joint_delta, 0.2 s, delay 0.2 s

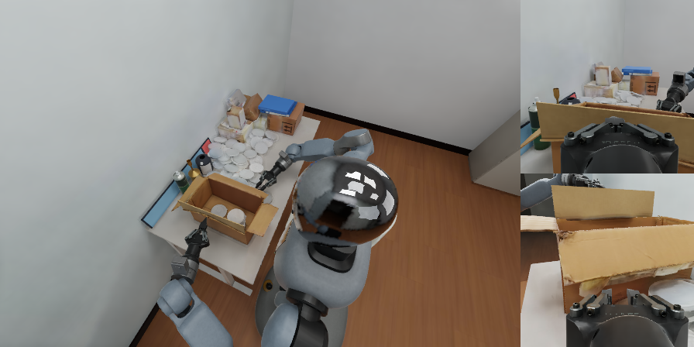R joints -97 17 34 87 57 29 -61, 341 -317 93, 38 87 -31, 92 -40 1, 22. L joints 49 -61 -21 -114 -22 32 58, 433 -17 250, 27 -94 -21, -96 -28 0, 0. Camera 78 240 1071, 24 -55 -80, -92 -40 0

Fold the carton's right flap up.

R489515527538475469516478 L462524531553483471504500
